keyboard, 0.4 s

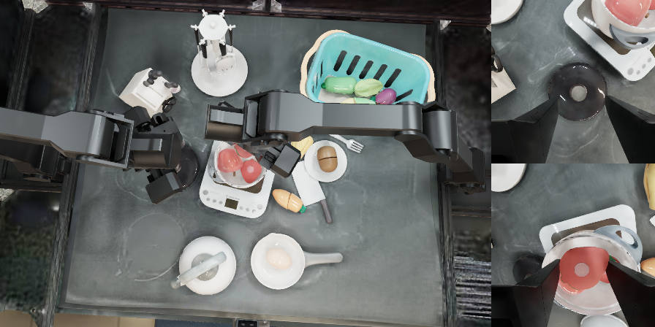R 0 802 205, -19 98 9, 83 21 -51, 44. L -167 801 181, 27 95 14, 45 0 -89, 48. Camera 908, 0 98 21, 100 0 0

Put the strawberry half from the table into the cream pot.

R> f7 s1 i1 e1 l3 x11 L> x1
